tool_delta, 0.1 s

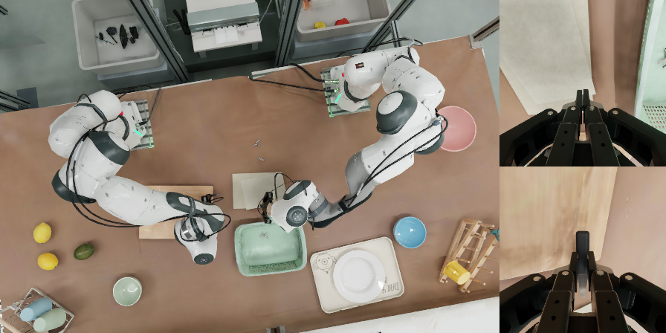R -187 1335 -38, -7 81 58, -12 -58 80, 12. L 53 1289 -73, -26 96 3, -5 2 -100, 4. Camera 1380, 0 100 8, 100 0 0

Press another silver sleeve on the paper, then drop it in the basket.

R539514488501499499488 L491534469498506501496
